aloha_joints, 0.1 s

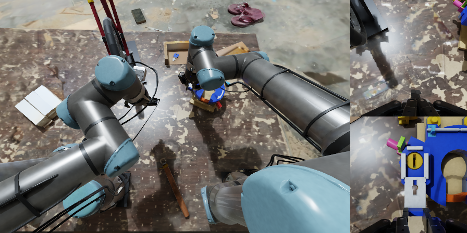R joints 100 -82 110 -119 -90 217, 475 -84 145, 0 0 -100, -45 -89 0, 26. L joints 37 -112 129 -116 -81 -221, 355 123 218, 22 -5 -97, -20 -98 0, 0. Camera 82 12 780, 36 -3 -93, -1 -100 2
[0.644, -1.963, 2.247, -2.031, -1.418, -3.852, 0.00, 1.751, -1.431, 1.926, -2.071, -1.570, 3.787, 0.29]

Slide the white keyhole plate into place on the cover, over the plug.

[0.644, -1.963, 2.247, -2.031, -1.418, -3.852, 0.00, 1.745, -1.425, 1.918, -2.069, -1.570, 3.778, 0.00]
